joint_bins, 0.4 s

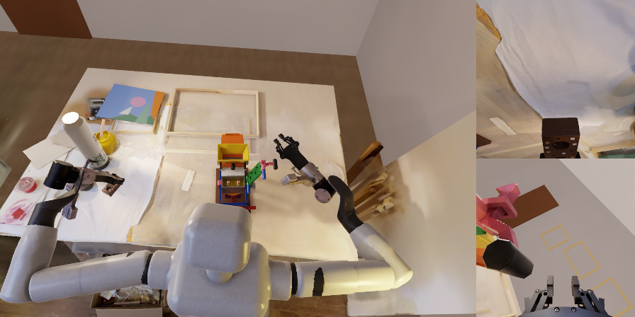R joints 39 75 -49 -110 9 -23 -13, 497 -173 297, 66 70 28, 12 -47 88, 24. L joints -85 105 72 -105 126 -62 54, 361 450 161, 46 -28 -84, 42 90 -7, 39. Camera -195 -36 1152, 57 1 -82, 6 -100 3

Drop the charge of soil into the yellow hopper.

128 128 128 128 128 128 128 90 95 63 150 153 124 132 142 100
